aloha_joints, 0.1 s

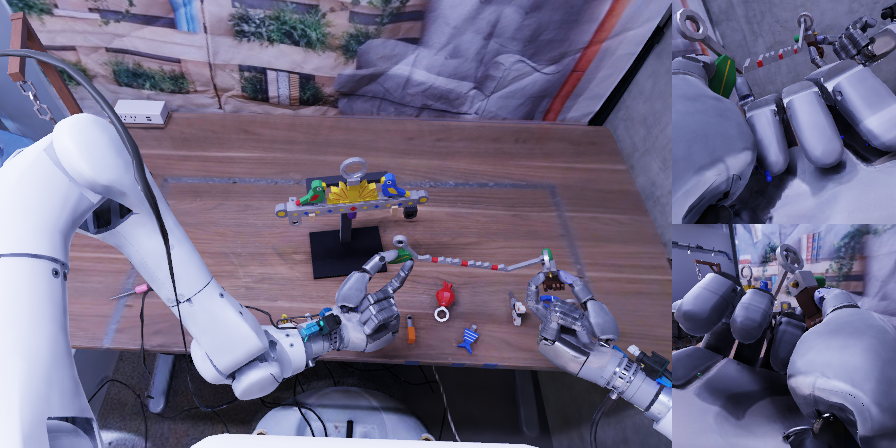R joints -102 -42 32 -103 164 -58 -17, 388 -316 265, 77 30 56, -1 -88 48, 14, tips -45 -153 236, -44 -176 237, -19 -135 143, 4 -133 146, 21 -137 140. L joints -48 19 155 -138 159 -40 -59, 401 -74 270, 44 -61 66, -5 -75 -66, 22, tips -78 151 215, -80 184 217, -35 141 113, -14 141 110, 7 145 107. Camera 30 10 881, 58 4 -81, 6 -100 0
[-0.830, 0.331, 2.710, -2.403, 2.769, -0.692, -1.023, 0.24, -0.078, 0.151, 0.215, -0.080, 0.184, 0.217, -0.035, 0.141, 0.113, -0.014, 0.141, 0.110, 0.007, 0.145, 0.107, -1.781, -0.731, 0.563, -1.799, 2.855, -1.005, -0.299, 0.15, -0.045, -0.153, 0.236, -0.044, -0.176, 0.237, -0.019, -0.135, 0.143, 0.004, -0.133, 0.146, 0.021, -0.137, 0.140]

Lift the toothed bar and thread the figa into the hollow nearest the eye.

[-0.830, 0.331, 2.710, -2.403, 2.769, -0.692, -1.023, 0.00, -0.079, 0.150, 0.215, -0.080, 0.185, 0.217, -0.035, 0.141, 0.113, -0.014, 0.141, 0.109, 0.007, 0.145, 0.107, -1.795, -0.755, 0.541, -1.809, 2.833, -0.983, -0.241, 0.00, -0.046, -0.153, 0.236, -0.044, -0.175, 0.237, -0.019, -0.135, 0.143, 0.004, -0.133, 0.146, 0.021, -0.137, 0.140]
